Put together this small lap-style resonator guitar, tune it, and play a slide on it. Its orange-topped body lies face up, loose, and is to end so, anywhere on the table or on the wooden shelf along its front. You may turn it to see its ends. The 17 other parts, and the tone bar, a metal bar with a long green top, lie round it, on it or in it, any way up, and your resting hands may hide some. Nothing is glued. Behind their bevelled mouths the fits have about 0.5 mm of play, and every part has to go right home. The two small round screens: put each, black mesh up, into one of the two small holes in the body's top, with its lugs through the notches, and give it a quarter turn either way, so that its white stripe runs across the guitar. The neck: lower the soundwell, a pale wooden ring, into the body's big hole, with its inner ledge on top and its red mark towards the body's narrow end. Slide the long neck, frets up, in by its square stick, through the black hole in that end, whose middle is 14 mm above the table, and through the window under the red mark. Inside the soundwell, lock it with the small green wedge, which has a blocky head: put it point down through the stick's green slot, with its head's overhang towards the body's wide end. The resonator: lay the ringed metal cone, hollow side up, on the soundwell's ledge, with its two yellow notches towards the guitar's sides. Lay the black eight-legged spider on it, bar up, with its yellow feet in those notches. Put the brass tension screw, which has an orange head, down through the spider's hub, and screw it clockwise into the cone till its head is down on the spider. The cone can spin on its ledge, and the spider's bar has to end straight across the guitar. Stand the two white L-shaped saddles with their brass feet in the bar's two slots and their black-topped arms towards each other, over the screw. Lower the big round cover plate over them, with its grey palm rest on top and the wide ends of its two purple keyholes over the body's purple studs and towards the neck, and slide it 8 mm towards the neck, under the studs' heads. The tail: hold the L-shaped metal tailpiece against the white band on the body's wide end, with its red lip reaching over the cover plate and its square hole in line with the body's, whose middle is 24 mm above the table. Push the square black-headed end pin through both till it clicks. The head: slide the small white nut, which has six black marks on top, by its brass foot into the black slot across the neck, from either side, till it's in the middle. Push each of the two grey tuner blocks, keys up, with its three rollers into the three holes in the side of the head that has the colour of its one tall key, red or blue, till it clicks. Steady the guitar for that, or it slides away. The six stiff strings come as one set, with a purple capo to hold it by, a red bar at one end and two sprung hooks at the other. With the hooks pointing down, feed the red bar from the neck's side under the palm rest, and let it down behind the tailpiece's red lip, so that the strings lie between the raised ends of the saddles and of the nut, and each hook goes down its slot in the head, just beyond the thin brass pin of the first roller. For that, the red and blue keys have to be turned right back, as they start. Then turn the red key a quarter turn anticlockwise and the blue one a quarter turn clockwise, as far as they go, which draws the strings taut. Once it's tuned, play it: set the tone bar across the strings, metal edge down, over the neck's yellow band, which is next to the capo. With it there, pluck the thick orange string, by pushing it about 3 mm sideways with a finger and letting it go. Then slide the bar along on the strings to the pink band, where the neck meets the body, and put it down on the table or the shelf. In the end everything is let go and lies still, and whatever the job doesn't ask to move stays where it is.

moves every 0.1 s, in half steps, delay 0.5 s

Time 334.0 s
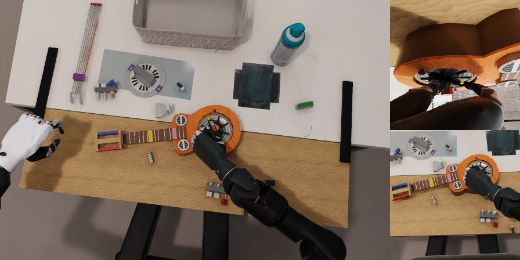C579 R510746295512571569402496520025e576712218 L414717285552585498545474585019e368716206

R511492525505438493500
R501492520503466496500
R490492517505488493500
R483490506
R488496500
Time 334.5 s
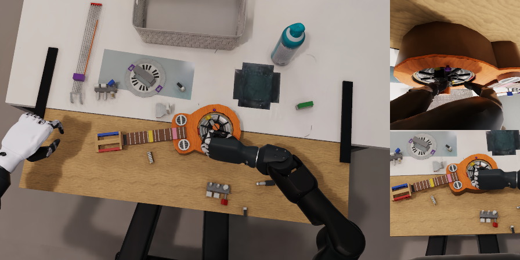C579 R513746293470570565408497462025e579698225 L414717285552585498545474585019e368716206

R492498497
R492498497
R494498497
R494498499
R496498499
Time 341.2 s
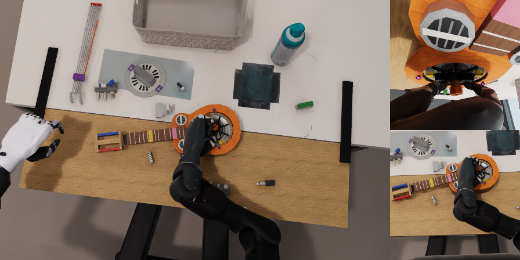C579 R512745297561571535451499587025e544725224 L414717285552585498545474585019e368716206

R531496506503436494500
R530496510503436494500
R530496512503438494500e543414523
R530496514503440492500e521416536
R529494518507438489500
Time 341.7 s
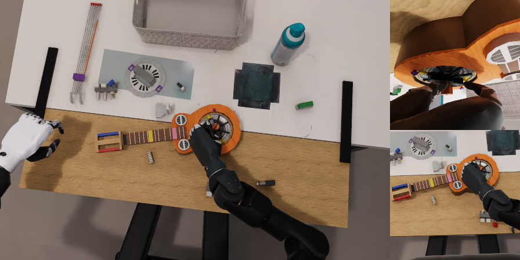C579 R510746297527571565409496542025e569717219 L414717285552585498545474585019e368716206

R527494523507438491500
R523496523505440493500
R515496520507448489500
R509496519507474489500
R504496516505492493500e470450534
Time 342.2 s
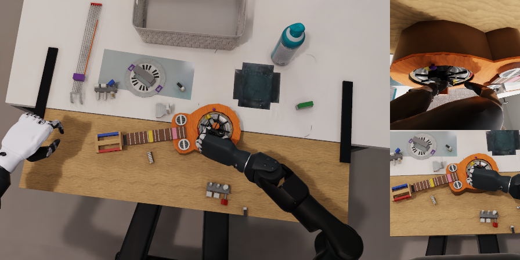C579 R510746295483571569402495482025e579702223 L414717285552585498545474585019e368716206

R503496510e485460522
R507500507507496489500
R505496507505498493500
R503496506
R503496506
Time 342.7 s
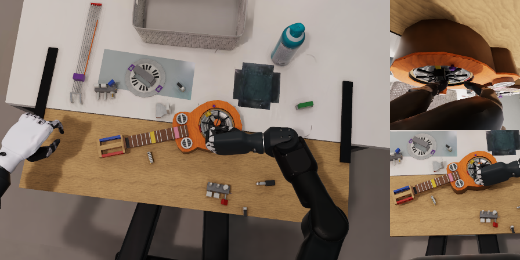C579 R513746296459570559417498445025e570694233 L414717285552585498545474585019e368716206

R503498506
R503498504
R503500504
hold
R502500500500500500472
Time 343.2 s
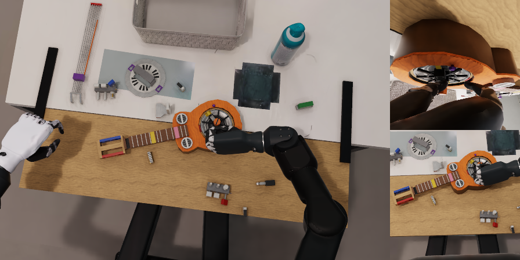C579 R513746296460570559418501443026e569690235 L414717285552585498545474585019e368716206

R502498500500500500472
R497498496498498502493
R493498495
R493500495
R495500495
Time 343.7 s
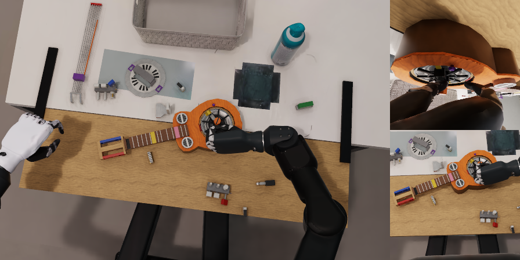C579 R513746297461570560417502444018e568690236 L414717285552585498545474585020e368716206

R501500496500498498500
hold
hold
hold
hold
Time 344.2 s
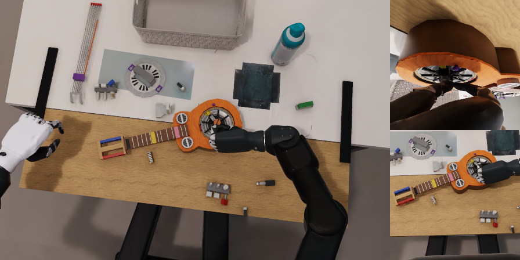C579 R514746297462570560417502445000e569690236 L414717285552585498545474585020e368716206

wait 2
R503502504500502502500
R507504507499506504500
R505504505499516504500
R500502500498522502500
R499500494498514502500
R503500496
R504502501
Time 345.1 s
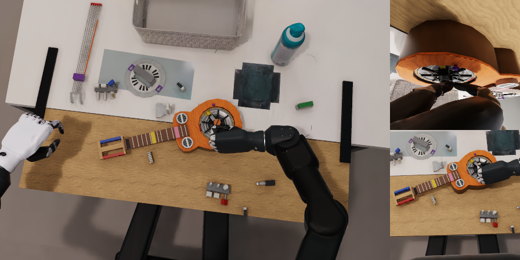C579 R515746297462570560417502445000e569689235 L414717285552585498545474585020e368716206

hold
hold
hold
hold
hold
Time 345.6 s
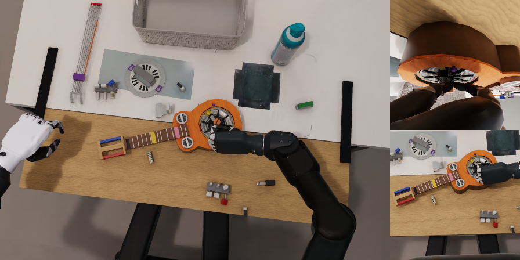C579 R515746297467570563412501453000e572689233 L414717285552585498545474585020e368716206

R500500500500500500530
R500500500500500500530
R500500500500500500520
R500500500500500498506
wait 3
R502498512503480496500
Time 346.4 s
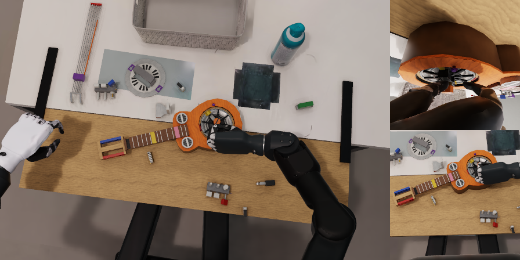C579 R515746297467570563412500453023e573689233 L414717285552585498545474585020e368716206

R502498514503480496500
R496496515504494497500
R490498499
R496500497
R496500497
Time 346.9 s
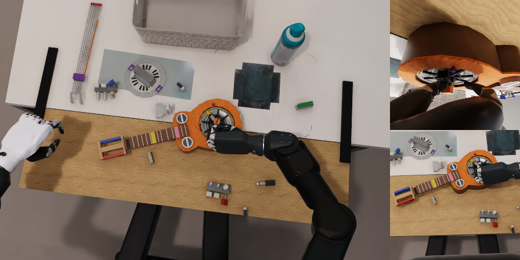C579 R515746297465570562413501451025e572689234 L414717285552585498545474585020e368716206

R496500497
R496500497
R497500496
hold
hold
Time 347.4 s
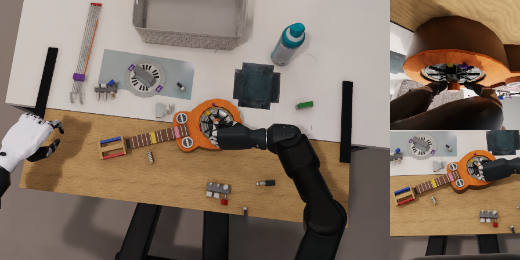C579 R516745300464570562415503448025e568690236 L414717285552585498545474585020e368716206

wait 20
R498500500500500500472
R500500500500500500472
R498500498500498500490
R498500500500498500490
R498500500498498500490
R498500500502496498490
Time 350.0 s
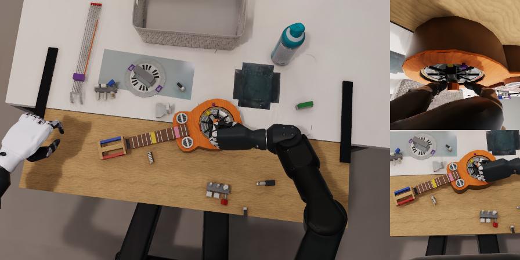C579 R516745300464570562415503447020e568690236 L414717285552585498545474585020e368716206

hold
hold
hold
hold
hold
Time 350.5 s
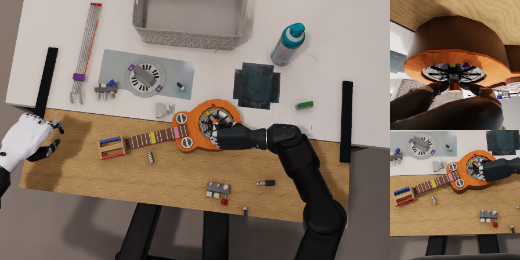C579 R516745300464569562415503447014e568690236 L414717285552585498545474585020e368716206

R496500501502496498491
R496500499
hold
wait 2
R498498500500498498491
hold
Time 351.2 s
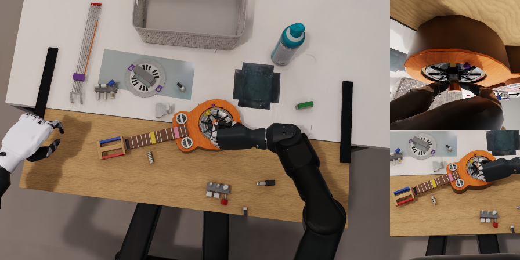C579 R516745300464569562416505446014e568689236 L414717285552585498545474585020e368716206

hold
hold
hold
R500500500502498498491
hold
hold
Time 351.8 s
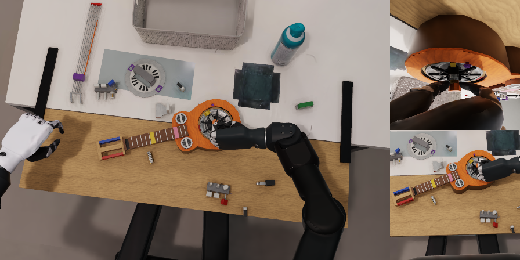C579 R516745300464569562417507445014e567688237 L414717285552585498545474585020e368716206

hold
hold
hold
hold
hold
hold
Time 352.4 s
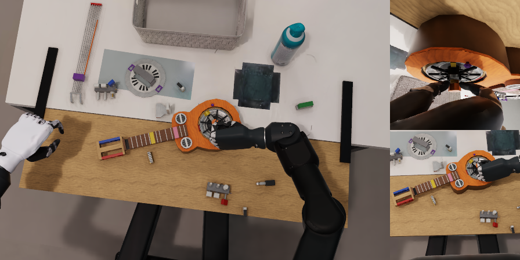C579 R515745300464569562418508444014e568688236 L414717285552585498545474585020e368716206

hold
R501500504500510502491
R499502506499522504491
R501504506495530507491
R507504505495530507491
R511502505495530507491
R511502507495530507491
R511500505499532504491
R513500504500534500491
R512500500500534500491
R514498502500534500491
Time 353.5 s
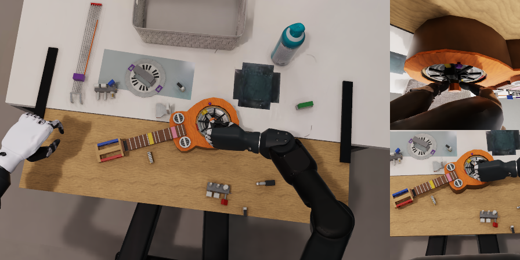C579 R514745301473569567409504460014e572688234 L414717285552585498545474585020e368716206

R514498502500534502491
R514498502500534502491
R514498500500522500491
R512498502500508500491
R513498504
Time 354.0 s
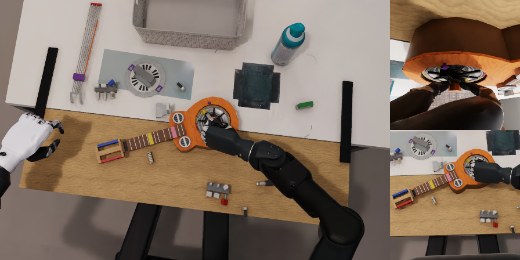C579 R513746301490570571401501485014e576689231 L414717285552585498545474585020e368716206

R515500504
R515498504
R515498504
R513500504
R511500505
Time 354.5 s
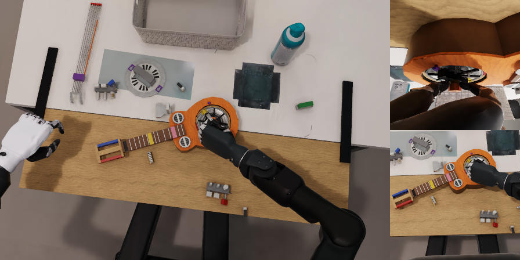C579 R513746301501569572400501501014e577690230 L414717285552585498545474585020e368716206

R508500503
R508500503
R506500503
R506500503
R504502501
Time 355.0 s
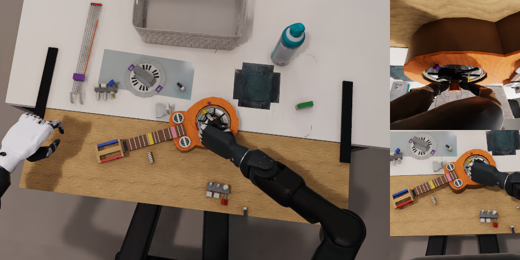C579 R513745301501569572400500501014e577690230 L414717285552585498545474585020e368716206

R504500501
R504502501
R504502501
R504500501
R504500501
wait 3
R499502506498510500491
R498502512498520500491
R493500511500518500491
R488498504500524502491
R488498500500532502491
R486498498501536504491e480540499
R483498496501534504491e475548497
R483502494501520504491
R483502494
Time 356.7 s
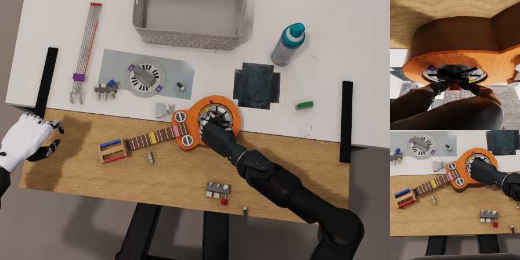C579 R515746303510570571401501514014e576692230 L414717285552585498545474585020e368716206

R485500496
R485498496
R485498496
R483498496
R485498496
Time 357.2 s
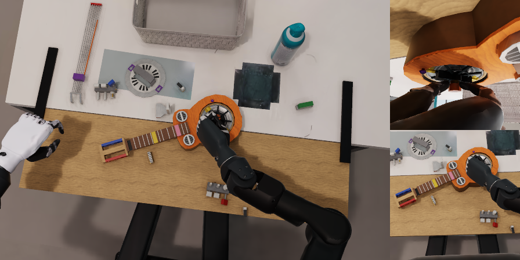C579 R515746303528570565408501539014e573698230 L414717285552585498545474585020e368716206

R492498497
R494498499
R494498499
R494498499
R494498499
R496498499
R496500499
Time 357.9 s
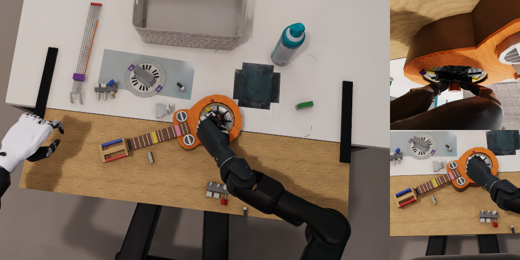C579 R515746303528570565408500539014e573698230 L414717285552585498545474585020e368716206

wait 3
R501500504500506500491
R505500507500514502491
R508498511500518502491
R509500511500516500491
R509500509500524500491e477536495
R509500507500536500491e465548496
R506504503498542502491
R502504502498542502491
R502502502500526500491
R502502502500510500491e485518496
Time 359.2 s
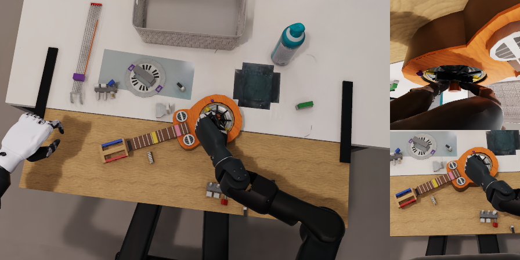C579 R515746304534570562413500549014e570701231 L414717285552585498545474585020e368716206

R506502503e499512492
R510504503
R510504503
R510502503
R508502503
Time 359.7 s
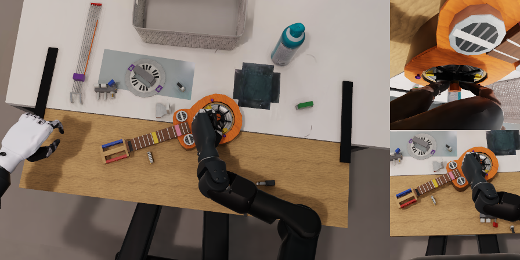C579 R514746305549571551428499570014e561708232 L414717285552585498545474585020e368716206

R506500501
R504500501
hold
hold
R502500500500500500521
R502500500500500500521
R502500502500500500517
R500500500500500500505
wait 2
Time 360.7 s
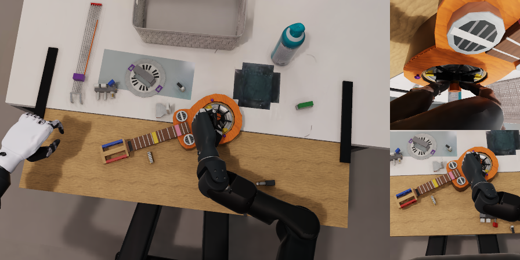C579 R515746305549571551429499570014e560709231 L414717285552585498545474585020e368716206

hold
R501498504502470498500
R501494508502440498500
R517496506502432498500
R525496507501436496500
R525496507501436494500
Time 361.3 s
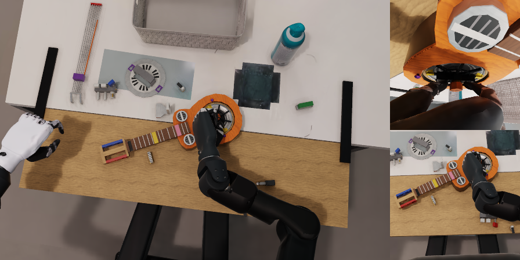C579 R515746305549571550429499571025e562709230 L414717285552585498545474585020e368716206

R523496509501436494500
R522498511501436496500
R520498514501438496500
R516498514501438496500
R506500511501436496500
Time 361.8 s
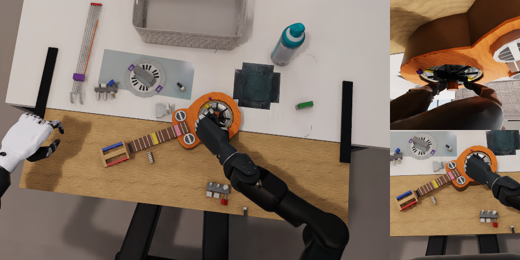C579 R513745305517570569403498525025e573702228 L414717285552585498545474585020e368716206

R492496503507448489500
R484494504507474491500
R484492502503490496500e478478517
R494498501e489484509
hold
